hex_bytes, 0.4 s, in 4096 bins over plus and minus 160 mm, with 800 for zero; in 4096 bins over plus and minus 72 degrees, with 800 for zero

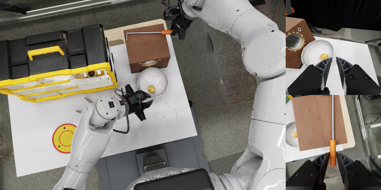R 128 867 440, -25 97 0, -1 0 100, 20. L 27 925 169, 63 72 30, 43 -1 -90, 23. Camera 1025, 0 98 20, 100 0 0

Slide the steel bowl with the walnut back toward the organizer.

8117F37BC7F88037FD8D682580F82D7F17D780BBA6
